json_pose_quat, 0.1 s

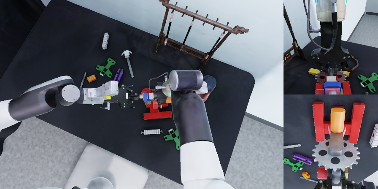R 525 -56 202, -8 24 -97, -83 -55 -7, 15. L 475 17 220, 50 -71 -49, -84 -55 -6, 8. Camera 321 -96 1029, 21 11 -97, 48 -88 0
{"right": {"position": [0.525, -0.056, 0.202], "rotation": [0.090, -0.875, 0.467, 0.092], "gripper": 0.015}, "left": {"position": [0.475, 0.017, 0.220], "rotation": [0.217, 0.753, -0.424, 0.455], "gripper": 0.008}}

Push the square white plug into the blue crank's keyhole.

{"right": {"position": [0.523, -0.055, 0.199], "rotation": [0.094, -0.873, 0.469, 0.089], "gripper": 0.000}, "left": {"rotation": [0.217, 0.753, -0.424, 0.454], "gripper": 0.000}}
